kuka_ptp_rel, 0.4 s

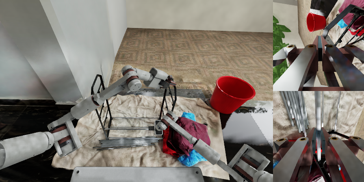R joints 131 -83 -142 -72 16 77 -43, 581 -131 166, 43 -2 -90, 90 0 43, 9. L joints -129 -102 150 -90 -21 61 80, 637 -195 560, 40 -73 -55, -26 49 -83, 0. Torso joints 84. Base. Camera 113 1 1029, 71 0 -71, 0 -100 0

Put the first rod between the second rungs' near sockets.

R: PTP_REL {A1 -0.13, A2 0.22, A3 0.06, A4 -0.58, A5 0.01, A6 0.17, A7 0.04}
R: GRIP(6.0)
L: PTP_REL {A1 -0.02, A2 -0.02, A3 0.02, A4 -0.05, A5 0.02, A6 0.06, A7 -0.06}
